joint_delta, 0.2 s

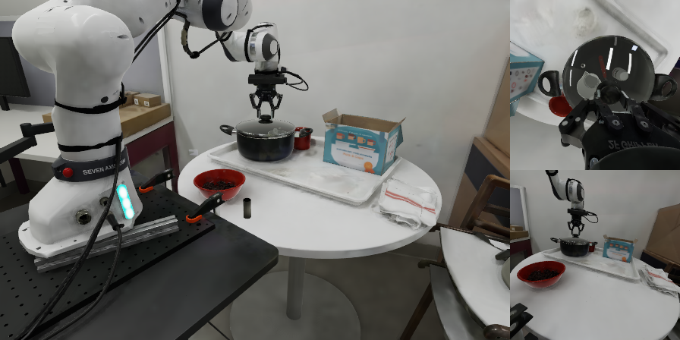R joints 7 61 13 -60 -14 118 -14, 747 196 164, -2 0 -100, -56 83 1, 46. Camera -217 -611 482, 68 61 -40, 67 -74 0

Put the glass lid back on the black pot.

R502509499509498502499460
